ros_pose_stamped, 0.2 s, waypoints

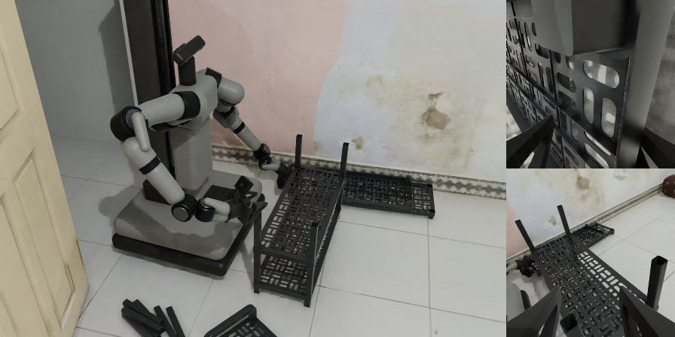R 340 -275 478, 50 85 -18, 83 -53 -17, 49. L 301 430 43, 74 11 -66, -66 -8 -75, 61. Camera 732 -1462 1451, -27 78 -56, 94 33 0
right_pose: {position: {x: 0.3405, y: -0.2753, z: 0.4785}, orientation: {x: -0.697, y: -0.320, z: -0.527, w: 0.366}}
right_gripper: {position: 0.0491}
left_pose: {position: {x: 0.3014, y: 0.4299, z: 0.0433}, orientation: {x: -0.684, y: 0.602, z: -0.267, w: 0.314}}
left_gripper: {position: 0.0611}

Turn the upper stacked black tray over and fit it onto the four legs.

right_pose: {position: {x: 0.3405, y: -0.2753, z: 0.4787}, orientation: {x: -0.697, y: -0.320, z: -0.527, w: 0.366}}
right_gripper: {position: 0.0495}
left_pose: {position: {x: 0.3029, y: 0.4270, z: 0.0443}, orientation: {x: -0.687, y: 0.600, z: -0.267, w: 0.310}}
left_gripper: {position: 0.0604}
